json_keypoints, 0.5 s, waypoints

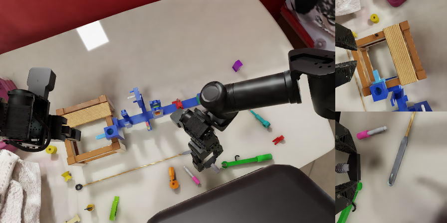R 153 -125 51, -43 -14 -89, 36 -93 -2, 49. L 354 260 239, 0 0 -100, -34 -94 0, 21. Camera 168 29 942, 23 -8 -97, -33 -94 0
{"right": {"points": [204.1, -107.6, 157.8, 140.5, -92.2, 51.4, 165.2, -156.9, 49.8]}, "left": {"points": [354.3, 259.5, 359.0, 347.1, 240.7, 239.0, 361.0, 278.7, 239.1]}}

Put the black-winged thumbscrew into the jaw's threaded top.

{"right": {"points": [221.2, -78.0, 248.7, 195.5, -44.5, 135.7, 211.4, -64.5, 129.2]}, "left": {"points": [354.2, 259.7, 359.0, 347.2, 241.2, 239.0, 360.9, 278.5, 239.0]}}
